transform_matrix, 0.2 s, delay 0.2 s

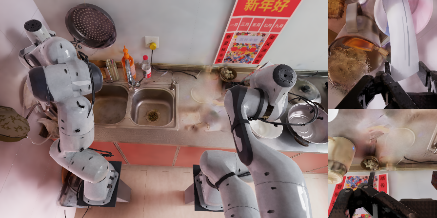R 347 -365 405, 49 -1 -87, 0 100 -1, 88. L 599 657 258, 26 29 -92, -66 75 5, 47. Camera -177 -23 1112, 49 0 -87, 4 -100 2
right matrix: -0.870 0.001 0.492 0.347 -0.003 1.000 -0.006 -0.365 -0.492 -0.007 -0.870 0.405; gripper: 0.088
left matrix: -0.708 -0.656 0.261 0.599 -0.590 0.753 0.292 0.657 -0.388 0.053 -0.920 0.258; gripper: 0.047

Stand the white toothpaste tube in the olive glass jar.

left matrix: -0.688 -0.636 0.351 0.598 -0.531 0.770 0.354 0.653 -0.495 0.057 -0.867 0.304; gripper: 0.007
